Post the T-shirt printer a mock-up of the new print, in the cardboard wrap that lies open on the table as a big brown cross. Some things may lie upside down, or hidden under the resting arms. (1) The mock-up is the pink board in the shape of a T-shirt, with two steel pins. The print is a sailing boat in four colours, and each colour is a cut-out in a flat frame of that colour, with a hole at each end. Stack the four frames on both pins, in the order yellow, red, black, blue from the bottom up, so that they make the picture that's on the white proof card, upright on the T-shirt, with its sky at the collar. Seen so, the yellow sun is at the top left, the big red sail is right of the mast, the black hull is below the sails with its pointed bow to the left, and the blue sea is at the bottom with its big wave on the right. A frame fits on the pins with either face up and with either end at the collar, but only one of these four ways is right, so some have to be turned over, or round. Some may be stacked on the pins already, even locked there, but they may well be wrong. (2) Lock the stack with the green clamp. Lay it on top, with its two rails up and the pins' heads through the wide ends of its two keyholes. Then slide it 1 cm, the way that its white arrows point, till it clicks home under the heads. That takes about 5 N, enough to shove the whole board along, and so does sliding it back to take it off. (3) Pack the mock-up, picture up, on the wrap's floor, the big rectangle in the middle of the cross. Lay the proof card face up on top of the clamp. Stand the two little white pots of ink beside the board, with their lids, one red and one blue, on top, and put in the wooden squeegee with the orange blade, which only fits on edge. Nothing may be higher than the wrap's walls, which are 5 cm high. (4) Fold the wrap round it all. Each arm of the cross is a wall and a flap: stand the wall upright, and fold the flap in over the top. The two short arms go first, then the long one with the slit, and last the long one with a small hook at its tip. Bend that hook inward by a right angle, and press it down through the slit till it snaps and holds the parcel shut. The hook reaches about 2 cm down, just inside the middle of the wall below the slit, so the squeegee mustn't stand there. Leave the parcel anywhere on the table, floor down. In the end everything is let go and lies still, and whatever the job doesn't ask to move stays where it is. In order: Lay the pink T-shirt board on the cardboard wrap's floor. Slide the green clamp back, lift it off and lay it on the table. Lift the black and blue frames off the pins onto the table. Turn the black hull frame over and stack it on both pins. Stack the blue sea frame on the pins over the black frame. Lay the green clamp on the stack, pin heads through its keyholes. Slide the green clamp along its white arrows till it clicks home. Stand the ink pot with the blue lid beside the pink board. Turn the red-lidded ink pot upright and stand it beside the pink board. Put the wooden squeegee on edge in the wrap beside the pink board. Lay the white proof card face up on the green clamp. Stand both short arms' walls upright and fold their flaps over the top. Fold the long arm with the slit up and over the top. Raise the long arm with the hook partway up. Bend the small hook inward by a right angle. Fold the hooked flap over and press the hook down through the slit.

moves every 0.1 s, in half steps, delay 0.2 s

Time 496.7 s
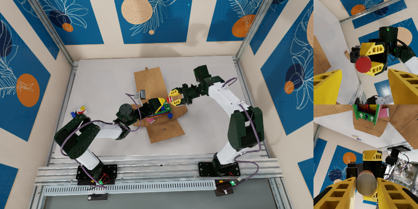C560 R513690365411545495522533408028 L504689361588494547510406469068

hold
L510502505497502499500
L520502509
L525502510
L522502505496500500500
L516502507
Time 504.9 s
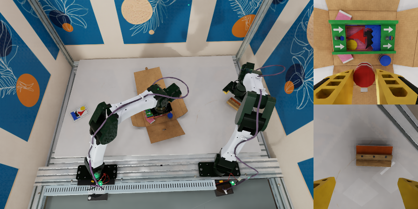C560 R607723385509599514568504427093 L500716363499596527596493528029

R520538487495502491500 L485540495497504514490
R519532486496502493500 L487534494497504514490
R520524487496502493500 L484530493496504512490
R520520487496502493500 L484524493496504512490
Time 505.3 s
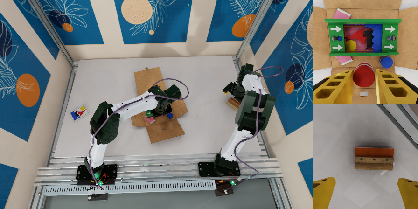C560 R607726385510599514568503427093 L500719363498596527596494528029

R519520486496502493500 L483522492496504512490
R519520486494502494500 L483522492496504512490
R518520484494502494500 L483522492494504513490
R517516485494502494500 L484518493496504512490
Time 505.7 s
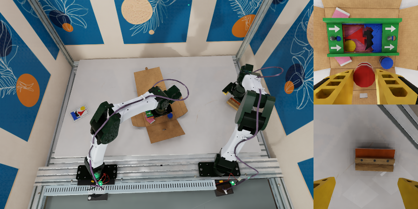C560 R607726385510598514568503427093 L500720363498596527596494528029

R513510490497500495500 L488514496496502509490
R507504496 L490506495497502507490
L491502494
L491500494
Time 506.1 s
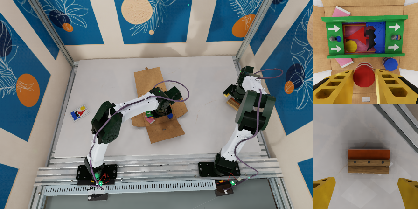C560 R609728384513598512568500427093 L499722363496596527596497527029

L492502495
L494500494
L496500498
hold
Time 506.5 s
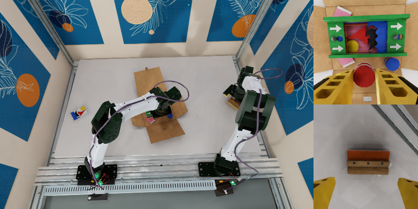C560 R610728384513598512568500427093 L499722362494596526596499526030

hold
hold
hold
L503510498
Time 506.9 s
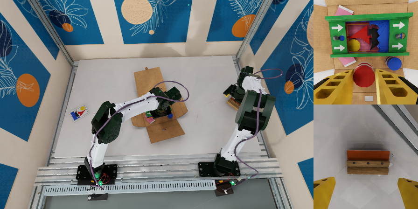C560 R610728383513598512568500427093 L498722362494596526596499526030

L504520495502498499490
L504534495
L508542497
L516540507506496494490
L519534512506496491490
L520528513508496490490
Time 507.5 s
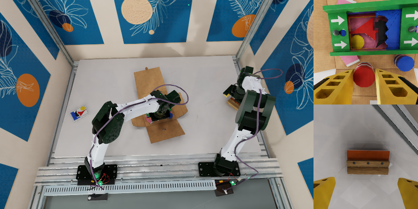C560 R610728383513598512568500427093 L496728360490597523597504525030

L519518512508496490490
L519514512508496490490
L519514512508496490490
L516518511506496491490
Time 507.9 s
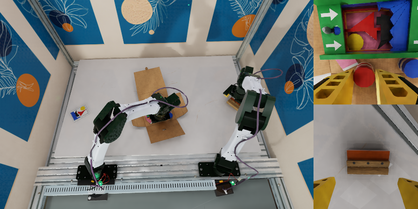C560 R610728383513598512568500427093 L496732360490597524597503525030

L516520511505496492490
L516520511505496492490
L515514509506496491490
L515506509506496491490
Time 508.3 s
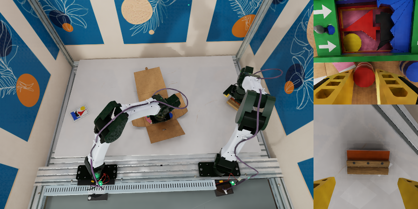C560 R610728383513598512568500427093 L497735360491597524597503525030

L512502509506496491490
L512504509505496492490
L512504509505496492490
L511504507505496492490
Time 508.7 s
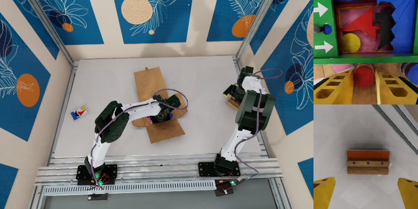C560 R610728383513598512568500427093 L497735360490596525597503525030

L511504507505496492490
L511504507505496492490
L511504507502496492490
L511504507502496492490
L511504507502496492490
L511504507502496492490
L511504507502496492490
L511504507502496492514
L511504507502496492512
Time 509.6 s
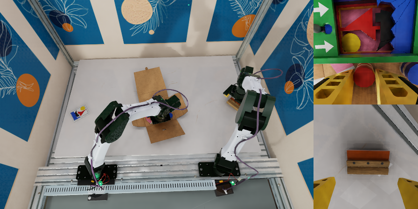C560 R610728383513598512568500427093 L497735360490596525597503525030

L511502507502496492508
L507498503
L504498500
hold
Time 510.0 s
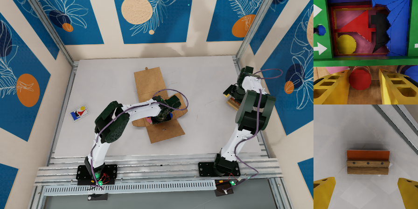C560 R610728383513598512568500427093 L499736361493596527596499527041

L500476496
L500452496
L500428496
L500408496
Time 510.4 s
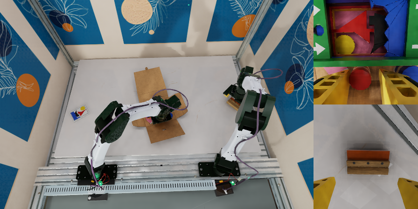C560 R610728383513598512568500427093 L499736361493596527596499527041

L496398493
L489394490
L457408496499496498500
L429422504500490493500
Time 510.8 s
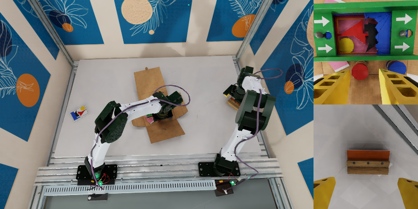C560 R609728383513598512568500427093 L500727362493596527596499527041

L403434511502486492500
L420452512501488494500
L430458515504490491500
L434462515504492488500
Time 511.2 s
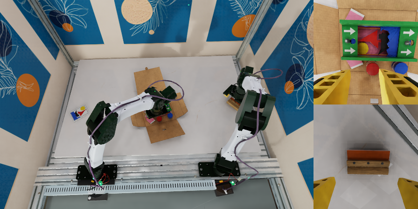C560 R609728383513598512568500427093 L489720364493596526593498535041

L422460515506492487500
L416450528509490485500
L420448531514490484500
L425452527514492484500
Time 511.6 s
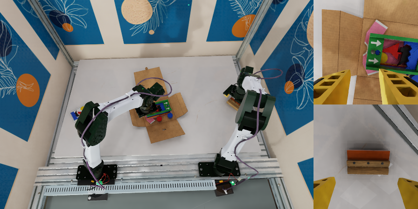C560 R609728383513598512568500427093 L476719366492597524590496543041

L423456524513494487500
L424458526513494487500
L422458527516494488500
L422456527516494488500
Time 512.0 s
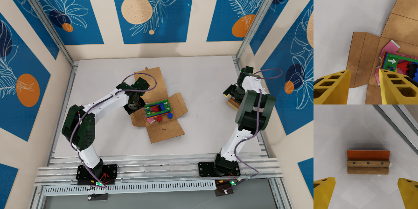C560 R609728383513598512568500427093 L462717369494596527585490552041

L422456527517496489500
L425456527519496488500
L425456527520496490500
L425456527521496492500
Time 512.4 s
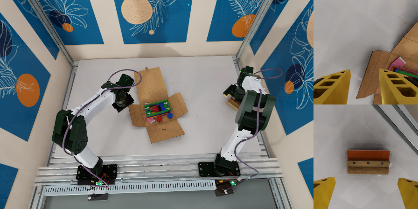C560 R609728384513598512568500427093 L448714373495595530580485559041

L430456527519496493500
L452460521517502494500
L462464519517504497500
L467466516517504497500
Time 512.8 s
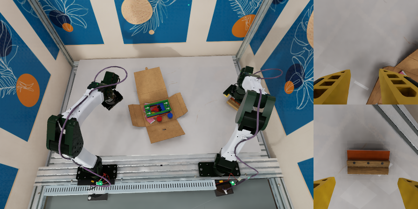C560 R609728384513598512568500427093 L435712376495594534574480564041

L466464517517502497500
L467462516517502497500
L476462515517504497500
L482464513515504498500
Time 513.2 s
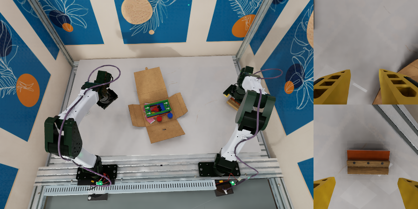C560 R609728384513598512568500427093 L430712377495593536572479566041

L484464512515504498500
L483464511515504498500
L481464512515504498500
L484464512516504499500
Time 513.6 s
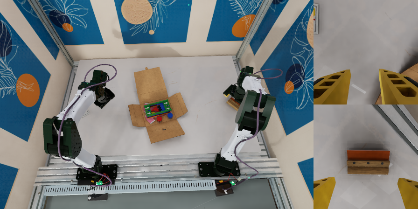C560 R609728384513598512568500427093 L427711378495593537571477566041

L490466511516504499500
L495466508513506499500
L497466507513506499500
L497466507513506499500
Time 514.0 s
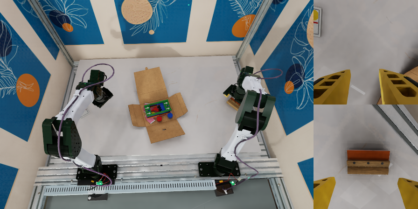C560 R609728384513598512568500427093 L425711379495592538571477567041

L497466507513506499500
L497466507513506499500
L497470507512504500500
L501482506507504500500
L502494503
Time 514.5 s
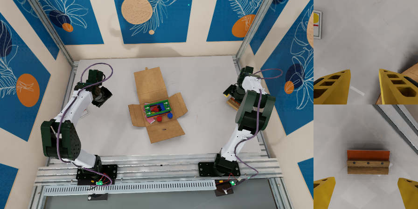C560 R609728384513598512568500427093 L424707379496591542572473565041

hold
hold
hold
R506514501498502501500
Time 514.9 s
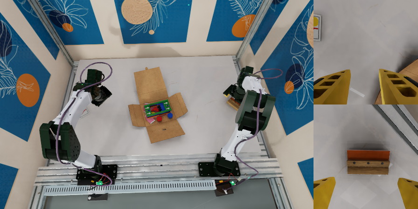C560 R609728383513598512568500427093 L425707380497590543572473563041

R510526501498504501500
R510536501
R507544503
R503542505
R501542506
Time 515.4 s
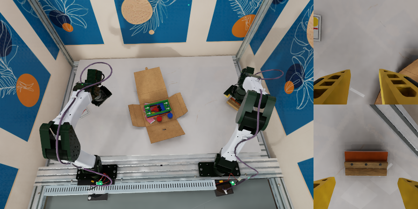C560 R611730383513598512567500426093 L425707380497590543572473563041

R501546506
R500546504
R499548503
R499546503
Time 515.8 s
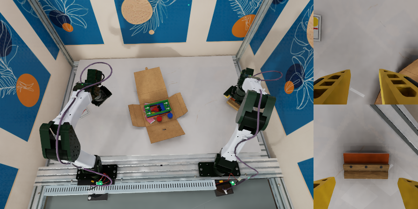C560 R611732383514598513567501426093 L425707380497590543572473563041

R499548503
R499548503
R499544503
R499538503
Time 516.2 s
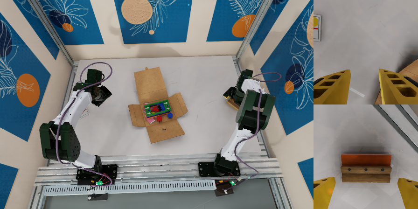C560 R611734383514598513567501426093 L425707380497590543572473563041

R499532503
R499532503
R498532501
R498532501
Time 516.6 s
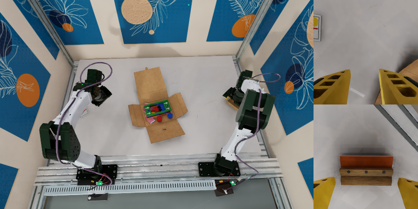C560 R611735384514598514567501426093 L425707380497590543572473563041

R498526501
R498514501
R499504503
hold
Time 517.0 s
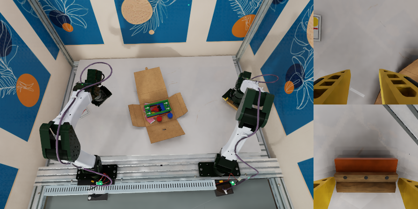C560 R611739383513599511567500426093 L425707380497590543572473563041

hold
hold
R500500500500500500476
R500500500500500500476
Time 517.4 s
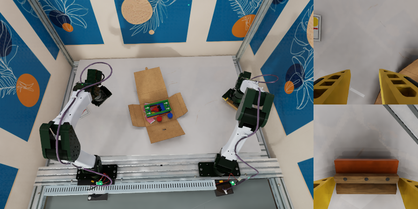C560 R611739384513599511567500426093 L425707380497590543572473563041

R500500500500500500488
R500500500500500500490
R500500500500500500490
R500500500500500500490
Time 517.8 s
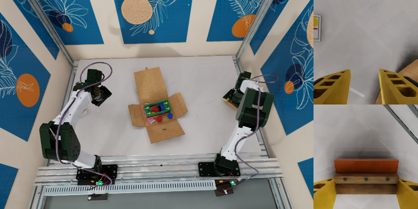C560 R611739384513599511567500426080 L425706380497590544572472563041

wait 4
R500470500 L511498498497510499500
R500440500 L521496496497520499500
R498410501 L531496493494530499500
R500412504 L528502488492528498500
R472420496509488492490 L537502484490536499506
R442430486512474485490 L545502477487544498506
R443440484509474485490 L540506478487540498500
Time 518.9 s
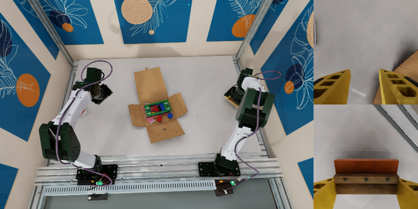C560 R611732385513599511567500426080 L427704381501589545578471555043

R435446491513466480490 L544508475485544498500
R440450495518464475490 L546510472485548498500
R457460491514470477490 L543510474485540498500
R452452499520466476490 L545510470486544497500
